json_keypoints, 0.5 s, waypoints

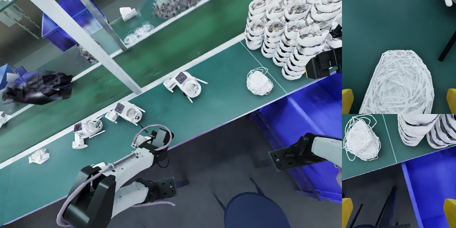R 209 -403 248, 38 -6 -92, -15 -99 0, 93. L 218 302 23, 50 55 -67, 76 -65 3, 93. Camera 6 6 719, 43 18 -89, -22 -93 -29
{"right": {"points": [163.2, -396.2, 359.1, 217.1, -347.1, 248.3, 200.4, -458.9, 248.3]}, "left": {"points": [158.6, 236.3, 103.6, 261.1, 264.9, 24.5, 175.8, 338.7, 21.1]}}

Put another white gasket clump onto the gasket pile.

{"right": {"points": [163.9, -396.7, 358.8, 217.0, -346.5, 247.9, 201.0, -459.3, 247.6]}, "left": {"points": [162.7, 241.4, 92.8, 263.7, 268.7, 11.1, 180.2, 345.2, 12.0]}}
